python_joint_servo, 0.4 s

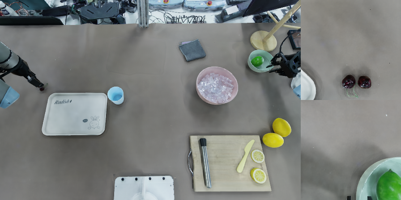R joints 71 -75 55 -28 131 -81, 636 -682 53, 25 17 -95, 79 53 30, 26. L joints -60 -107 -79 -112 -128 -173, 585 531 65, 0 0 -100, 73 69 0, 76. Camera 198 -31 823, 34 -1 -94, -2 -100 0
right.servo_j([1.231, -1.309, 0.967, -0.493, 2.287, -1.418])
right.gripper.move(0.026)
left.servo_j([-1.044, -1.867, -1.385, -1.948, -2.228, -3.023])
left.gripper.move(0.076)

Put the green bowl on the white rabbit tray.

right.servo_j([1.226, -1.304, 0.957, -0.486, 2.284, -1.415])
